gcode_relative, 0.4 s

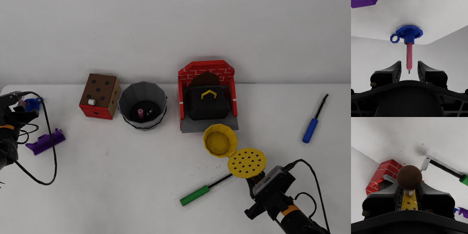R 301 -205 86, 76 30 -58, -59 69 -41, 17. L 503 472 102, 81 31 -49, -36 93 0, 32. Camera 143 -3 776, 44 0 -90, 0 -100 0

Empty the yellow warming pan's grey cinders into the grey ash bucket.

T1 G91 G1 X-3.9 Y-8.8 Z-12.5 A-2.7 B1.7 C0.9 S0.0
T2 G91 G1 X0.0 Y0.0 Z0.0 A0.0 B0.0 C0.0 S31.6
